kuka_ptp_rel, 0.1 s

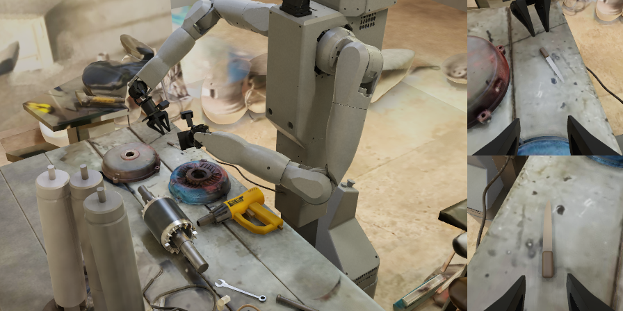R joints -22 -82 59 83 -28 37 72, 363 -486 60, -24 67 -71, 94 34 0, 35. L joints 24 13 -55 -100 -2 36 55, 390 -248 151, -14 -81 -57, -99 17 0, 42. Camera 1220 1334 1295, -46 -69 -56, -83 55 0

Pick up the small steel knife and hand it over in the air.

R: PTP_REL {A1 0.14, A2 0.56, A3 0.11, A4 -0.06, A5 0.71, A6 -0.48, A7 -0.26}
R: GRIP(36.7)
L: PTP_REL {A1 -0.42, A2 -0.03, A3 0.24, A4 -0.16, A5 0.04, A6 -0.45, A7 -0.50}
L: GRIP(42.2)
